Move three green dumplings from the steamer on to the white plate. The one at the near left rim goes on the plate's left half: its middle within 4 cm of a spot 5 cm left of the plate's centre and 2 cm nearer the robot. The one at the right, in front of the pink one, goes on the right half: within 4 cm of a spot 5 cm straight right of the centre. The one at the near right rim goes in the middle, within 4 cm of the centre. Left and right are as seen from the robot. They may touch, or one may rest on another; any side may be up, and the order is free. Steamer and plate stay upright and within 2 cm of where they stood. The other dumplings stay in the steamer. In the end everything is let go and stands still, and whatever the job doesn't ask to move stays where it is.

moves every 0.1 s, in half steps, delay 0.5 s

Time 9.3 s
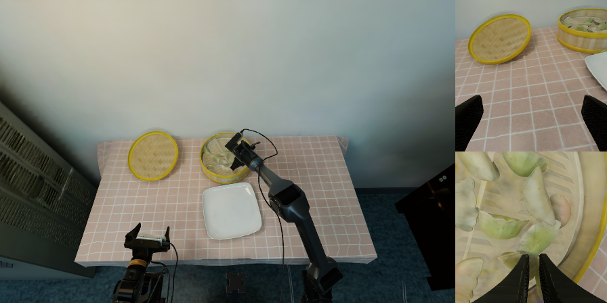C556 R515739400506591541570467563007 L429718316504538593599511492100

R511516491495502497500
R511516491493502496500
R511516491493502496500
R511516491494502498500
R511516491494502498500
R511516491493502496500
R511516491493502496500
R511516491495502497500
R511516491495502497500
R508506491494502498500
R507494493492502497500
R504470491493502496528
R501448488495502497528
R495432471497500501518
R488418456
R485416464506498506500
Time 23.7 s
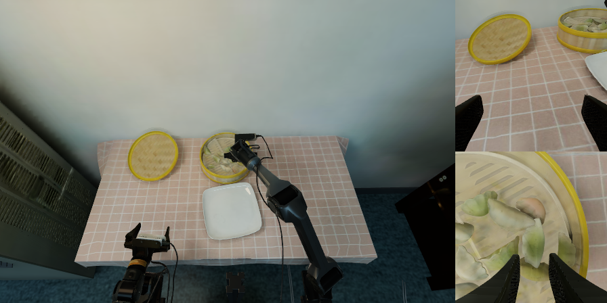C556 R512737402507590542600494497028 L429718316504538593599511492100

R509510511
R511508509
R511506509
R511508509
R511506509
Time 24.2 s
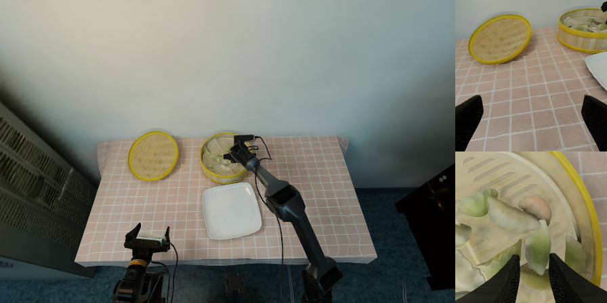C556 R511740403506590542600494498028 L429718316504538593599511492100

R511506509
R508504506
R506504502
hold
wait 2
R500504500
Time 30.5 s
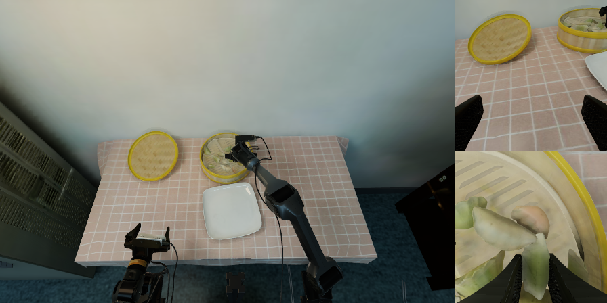C556 R513744406507590543600494497023 L429718316504538593599511492100

R480386461513494506500
R486406448513494506500
R490430460513494506500
R489454459514490507500
R489470452516486508500
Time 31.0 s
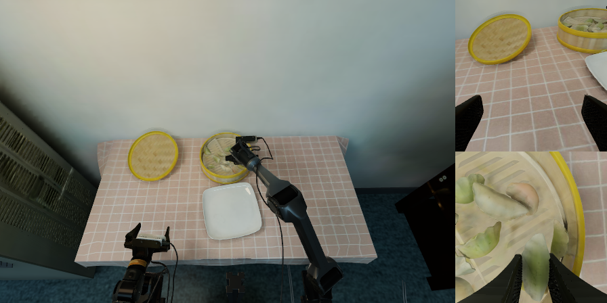C556 R514734398510592538600491497023 L429718316504538593599511492100

R490480443516482508500
R487474465518486509500
R484474466518486509500
R485476457518484509500
R487482443518482509500
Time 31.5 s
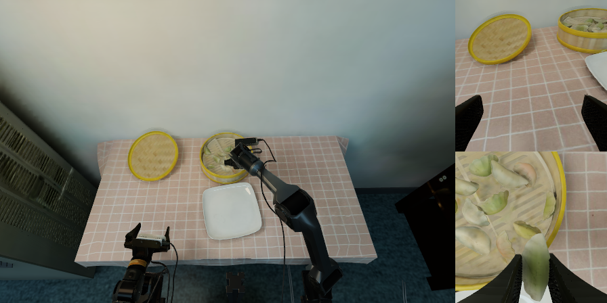C556 R514727383509593536599490502023 L429718316504538593599511492100

R484478463518486509500
R483482465517484511500
R483486457517482511500
R484490444514480512500
R479486462514484512500
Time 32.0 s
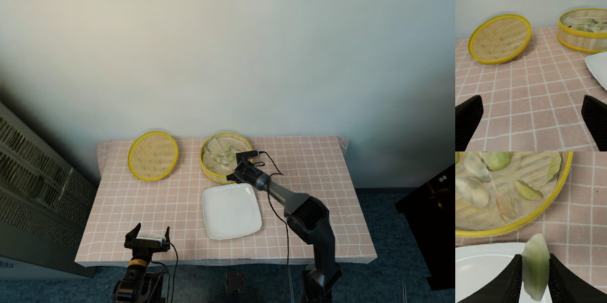C556 R515729368505592538599490511023 L429718316504538593599511492100

R479498470514488512500
R479514470514490512500
R479526462514488512500
R478514476513490513500
R473514490513492513500
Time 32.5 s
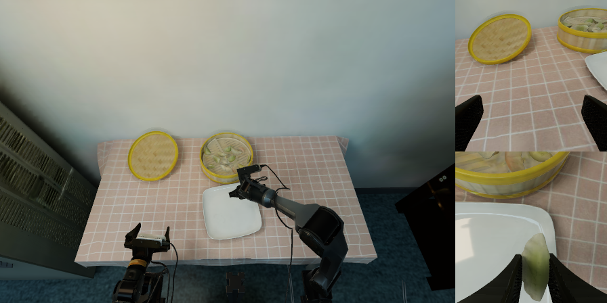C556 R516732354501592539597490521023 L429718316504538593599511492100

R472514498511494512500
R471518500508496513500
R474520500507494512500
R476516501507494512500
R474512502508494510500
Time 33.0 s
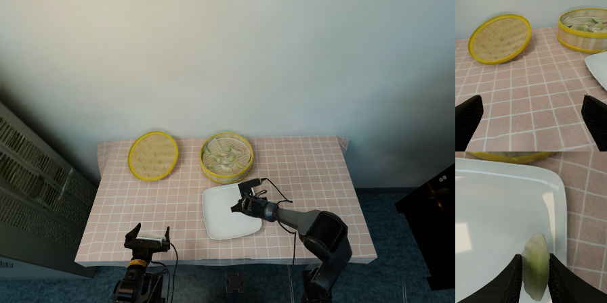C556 R517740345499591541597490524023 L429718316504538593599511492100

R475502505506494509500
R475500505506494509500
R475502505505494511500
R473506504505494511500
R474506502503494509500
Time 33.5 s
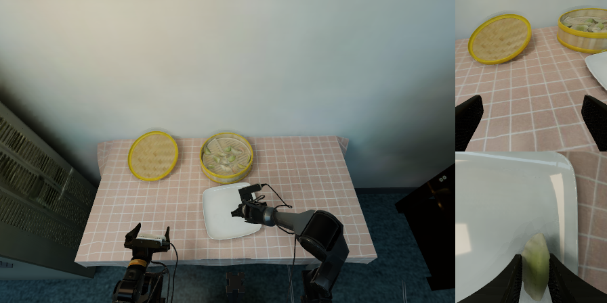C556 R517746344498590543597491524023 L429718316504538593599511492100

R474502502503494509500
R473498504503494509500
R475494505503494509500
R475492505503494509500
R475492505503494509500
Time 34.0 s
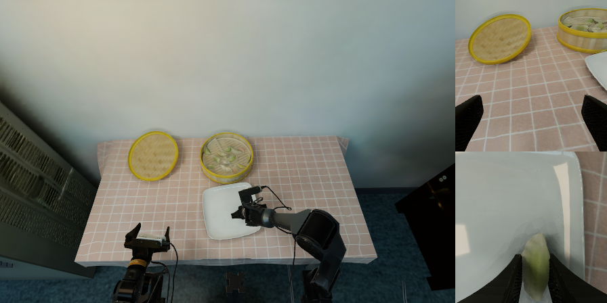C556 R517749343498590544597491524023 L429718316504538593599511492100

R475492505503494509500
R475492505503494509500
R481492504503494507500
R486494503502496504500
R491494503
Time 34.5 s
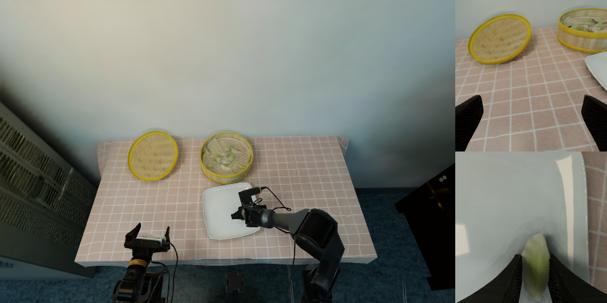C556 R517750343498590544597491523023 L429718316504538593599511492100

R493494503
R495494504
R498496503
R499496502
hold
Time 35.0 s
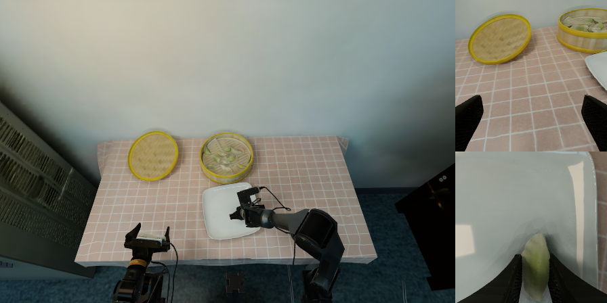C556 R515750343494590544596494526023 L429718316504538593599511492100

hold
R499498502502500501514
R500498500502500501511
R500498500500500500505
hold
hold
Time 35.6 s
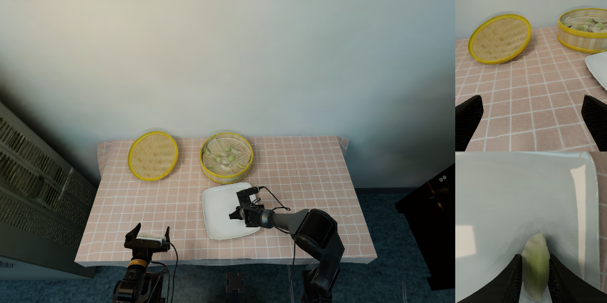C556 R514749343494589544596494526023 L429718316504538593599511492100

hold
R501486496
R500472493
R503436485500504500500
R509408479498510499500
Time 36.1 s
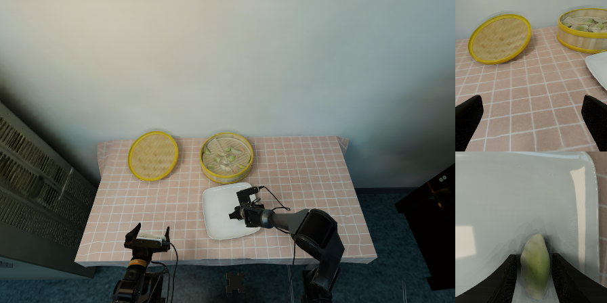C556 R514749344494589545596494526034 L429718316504538593599511492100

R515394510497516498492
R520394539495520497492
R521432566495518497500
R525466579495516497500
R524492583493514496500
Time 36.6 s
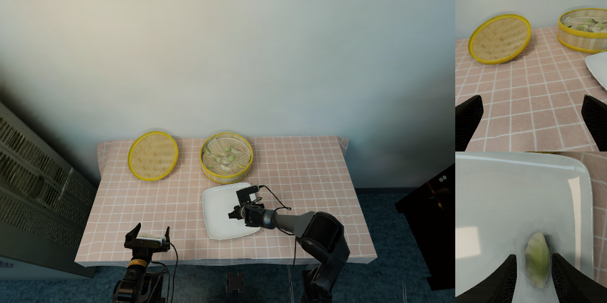C556 R513740342492589546597496525034 L429718316504538593599511492100

R516506563494510494500
R516510563494510494500
R516510570493512496500
R518508581495514497500
R517510564495512497500
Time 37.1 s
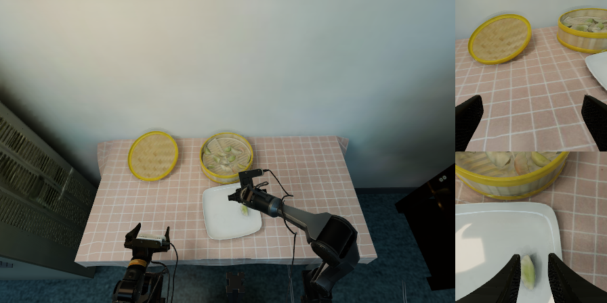C556 R515724355496589545599497514027 L429718316504538593599511492100

R517510564495512497500
R516510570493512496500
R518508581493514496500
R519510563493512496500
R517512554494510498500
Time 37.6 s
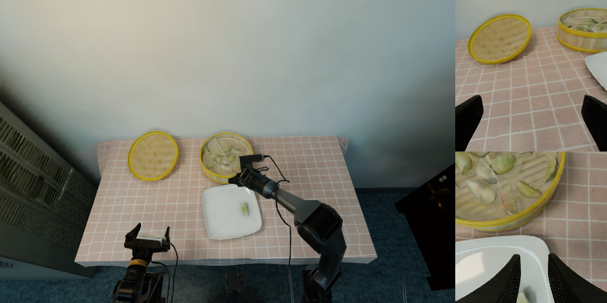C556 R516724370500590544600496506027 L429718316504538593599511492100

R516512549494510498500
R514510548494508498500
R517510540495508497500
R515510532495506497500
R514512526495506497500
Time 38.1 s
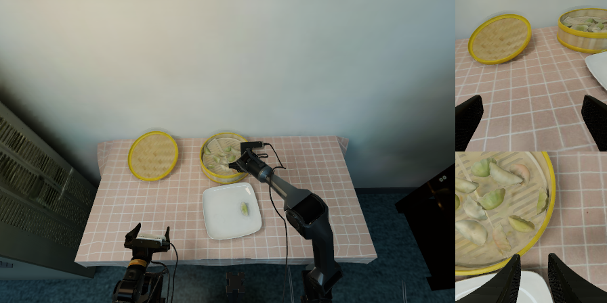C556 R517724384504590543600496499027 L429718316504538593599511492100

R512512515495504497500
R513512513495504497500
R512512515496504499500
R512510518496504499500
R512510518497504498500
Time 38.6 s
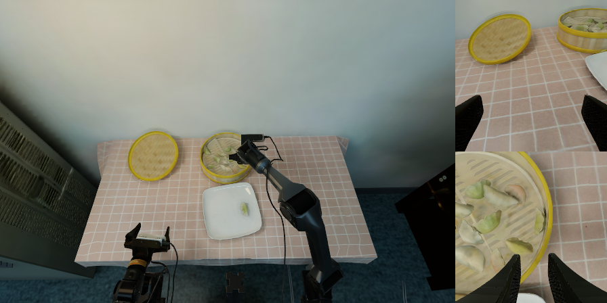C556 R518724393506591542600496495027 L429718316504538593599511492100

R512512515495504497500
R511512509495504497500
R512512503495504497500
R513512502
R512512501
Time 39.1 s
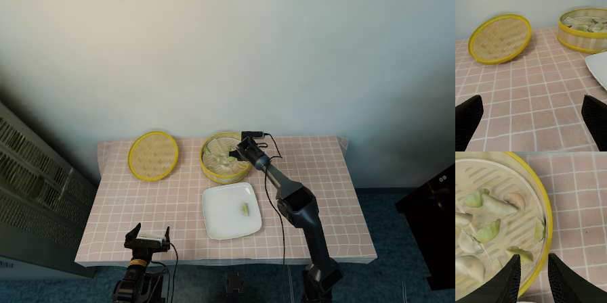C556 R518724396506591541600496494027 L429718316504538593599511492100

R511512502
R511512502
R509510501
R507504500
hold
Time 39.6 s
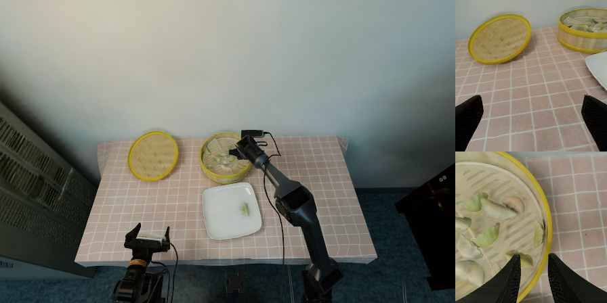C556 R518724397507591541600495493027 L429718316504538593599511492100

hold
hold
hold
R499502504501498498491
R499504509503496495491
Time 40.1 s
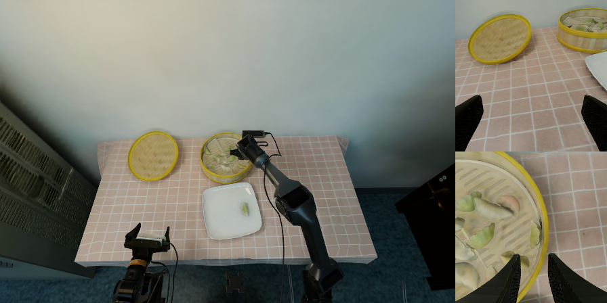C556 R520725397509592539599494492027 L429718316504538593599511492100

R496512521507490486500
R493518532513486477500
R491522542515480469500
R486524546518478466500
R485520541515480469500
R491518532514484476500
R495518523508490484500
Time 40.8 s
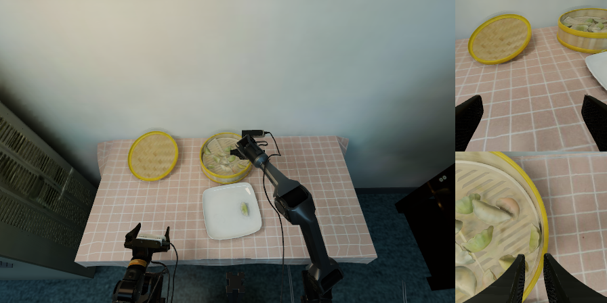C556 R520727400512590542599489494018 L429718316504538593599511492100

R497518519506494492500
R495514516505494496500
R495512511506494499500
R495512511506496499500
R499514509
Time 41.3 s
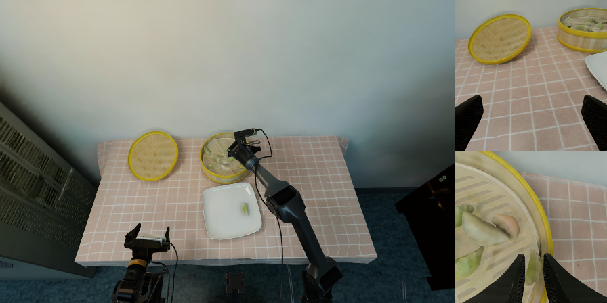C556 R520733407523584550596471503018 L429718316504538593599511492100

R500510507
R503508507
R506506506
R510506507
R511506505
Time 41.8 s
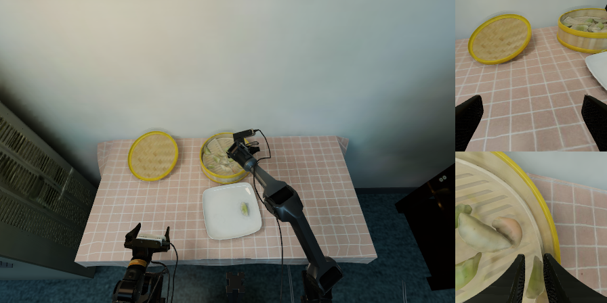C556 R519736408523583551595470506018 L429718316504538593599511492100

R508502506
R504496505
R501490506
R501490506
R501490506
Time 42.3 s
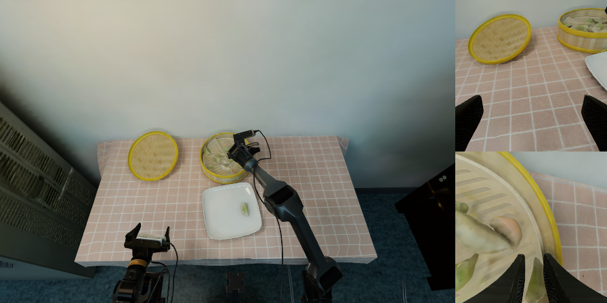C556 R520739408523583551595469506018 L429718316504538593599511492100

R501490506
R502490504
R501492503
R501496503
hold
hold
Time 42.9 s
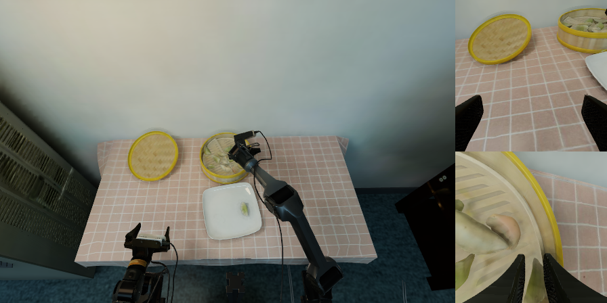C556 R521739409524583551595469506018 L429718316504538593599511492100

hold
hold
R500504500
R500508500
R500510500
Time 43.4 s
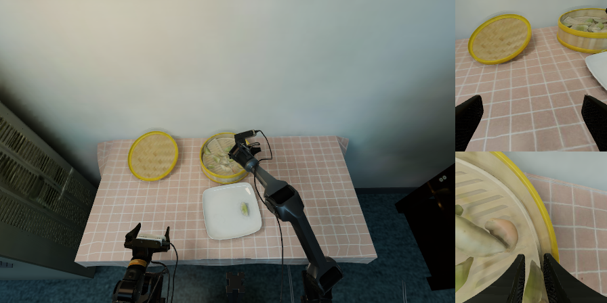C556 R521738409523582552595469505018 L429718316504538593599511492100

R500512500
R501512498
R501512498
R497512498
R493512496
R490514493
R486516493
R484518492
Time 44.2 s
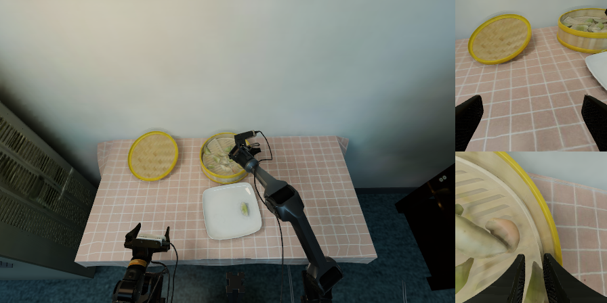C556 R521739409523582553595470506018 L429718316504538593599511492100

R484520492
R482518491
R483516489
R487514491
R489512491
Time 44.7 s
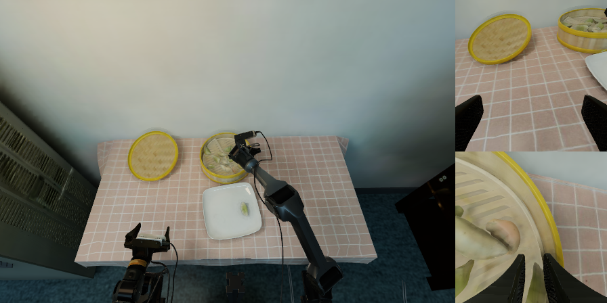C556 R520740410523582553595471504018 L429718316504538593599511492100

R491514492
R492512490
R494512491
R494514491
R494512491
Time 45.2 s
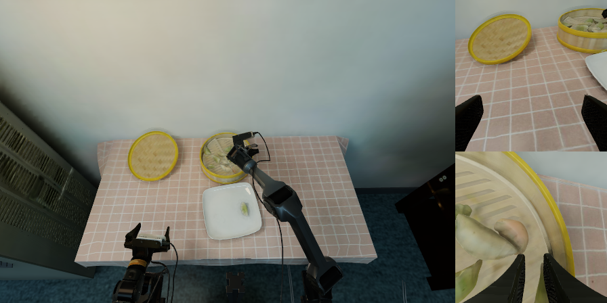C556 R518741410522581554596471505018 L429718316504538593599511492100

R496512492
R499512494
R501510496
R501510496
R502510497
R502508497
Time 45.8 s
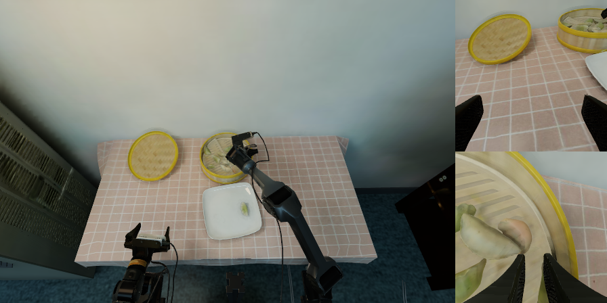C556 R517741409522581554595470505018 L429718316504538593599511492100

R502508497
R502508497
R501506496
R502506497
R502506497
R502506497
R502506497
R502506497
R502504497
R502504497
R501504498
R501504498
R501496498497504501500
R502488501499508502500
R502474504498512503500
R501460506499516504500
R504460505499512504500
R507462504502508504500
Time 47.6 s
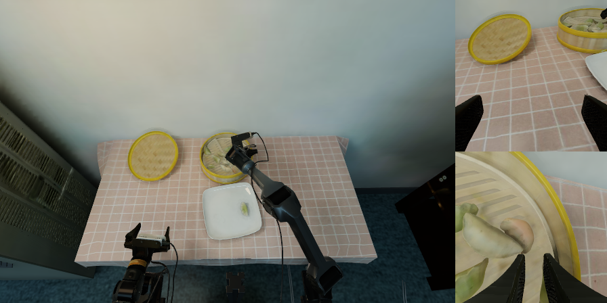C556 R517741409523581554595470505018 L429718316504538593599511492100

R509464504506504502500
R513466502506502502500
R514468500506502502500
R514470504508500503500
R505470511509500504500
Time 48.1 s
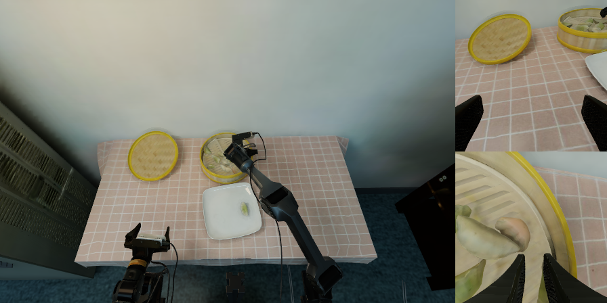C556 R518740408526584548596471498018 L429718316504538593599511492100

R502470516510500507500
R501468517510500507500
R501468517511500505500
R502468518511500505500
R502468518511500505500
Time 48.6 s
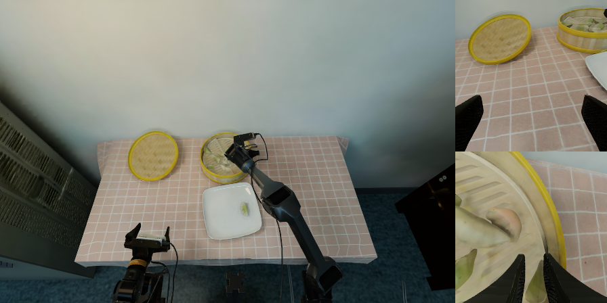C556 R520740405528584546595469498018 L429718316504538593599511492100

R502468518509500504500
R503472517508500503500
R503474514508500503500
R501476513506500502500
R499482509
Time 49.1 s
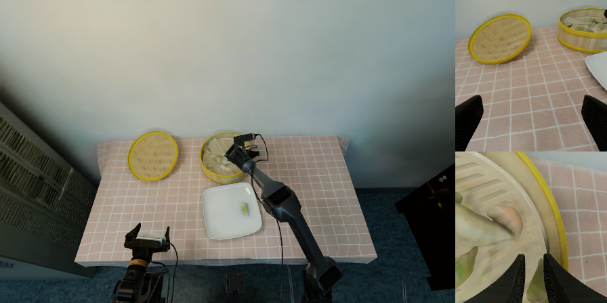C556 R520740405527584547595470498018 L429718316504538593599511492100

R497490505
R496498499
R496500499
R496500499
R497502498
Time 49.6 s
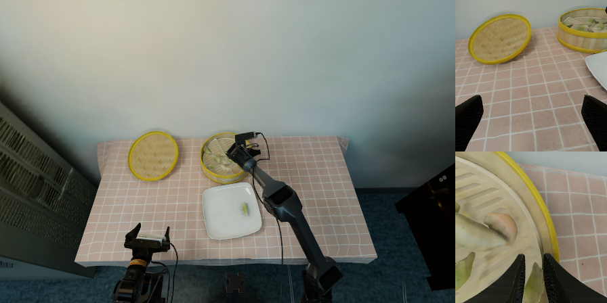C556 R521737407527583549596471496018 L429718316504538593599511492100

R498504496
R498504496
R498504496
R498504499
R498504499
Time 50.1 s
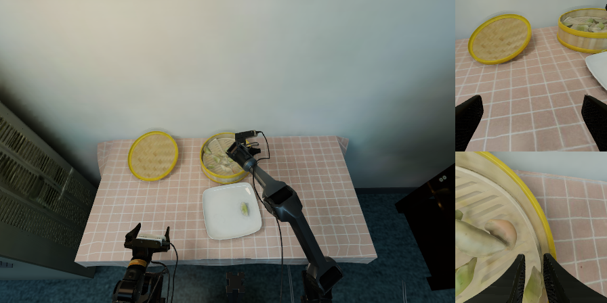C556 R521736408527583550596472496018 L429718316504538593599511492100

hold
R498502499500496500500
R498502499498492499500
R497502498495480497500
R491494499493470496500
R486490500492460497500
R487488501492458497500
R492490502491456496500
R493492500491456496500
R494494498489454495500
R492494497489454498500
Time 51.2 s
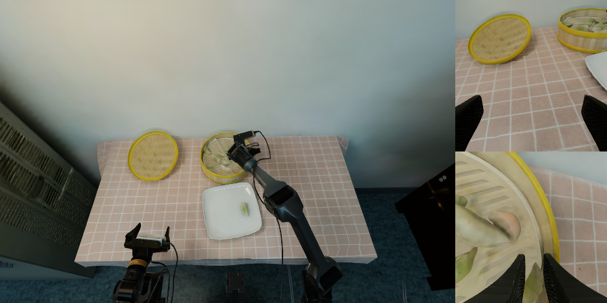C556 R520737406523584549594467512018 L429718316504538593599511492100

R492494497489454498518
R492494497489456498518
R492494494491456496509
R492494494491456496500
R491492496491454496500
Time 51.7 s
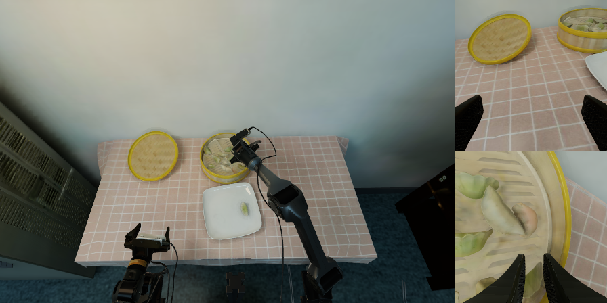C556 R518737405512588547583465544018 L429718316504538593599511492100

R493490496489456498500
R495492497489456498500
R496496495489458495500
R496504495491464496500
R497510493491472496500
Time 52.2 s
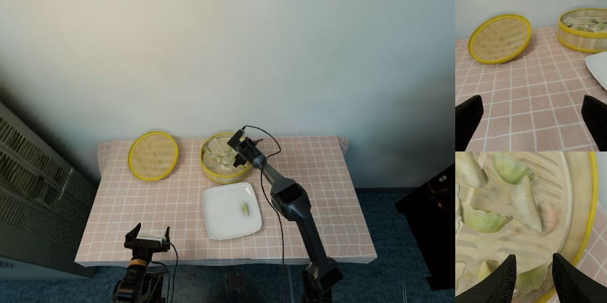C556 R516737403502591541562467571035 L429718316504538593599511492100

R498522496492486497500
R500528500494496498500
R502528501
R502524501496502499500
R501520503
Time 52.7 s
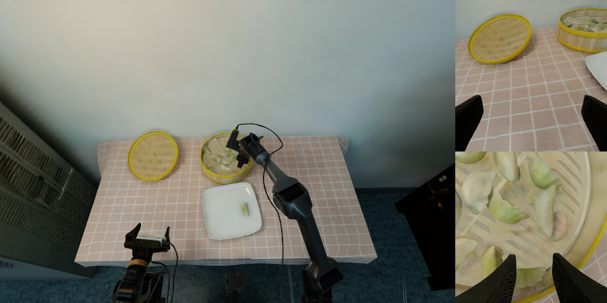C556 R515736402495594534538470588035 L429718316504538593599511492100

R501518503
R501516503
R499514502
R499512502
R499512502
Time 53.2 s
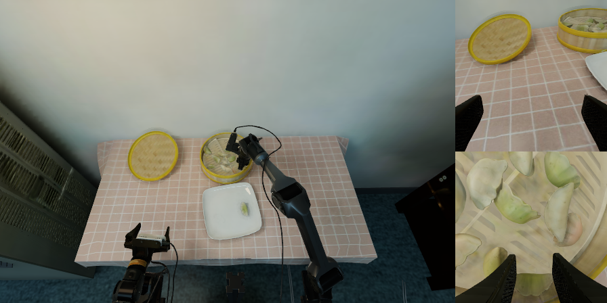C556 R515740402496595531535472589035 L429718316504538593599511492100

R499508502502502501507
R497506501502502501507
R498502499501502503512
R497500498501502503509
R498498496499502502512
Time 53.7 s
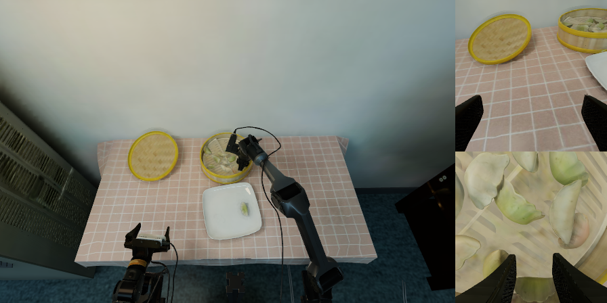C556 R515742402496595530535473590035 L429718316504538593599511492100

R498500492499502502508
R500502493
R501504491
R501504491
R500504493
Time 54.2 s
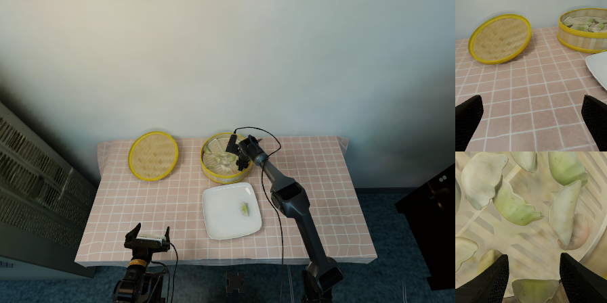C556 R515742402496595532535471589054 L429718316504538593599511492100

R500504493
R502504494
R502504494
R501504496
R499504497
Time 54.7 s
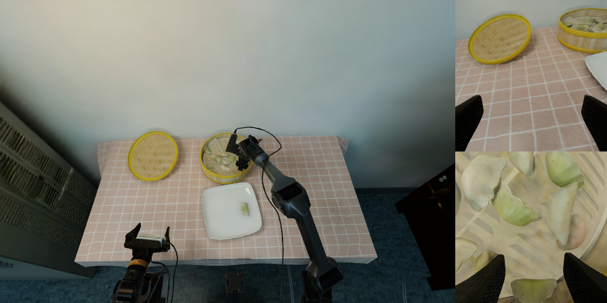C556 R515742402495594533536471589057 L429718316504538593599511492100

hold
R499494497499504502460
R498486499501508503460
R498470503504518508475
R496454509511526512494
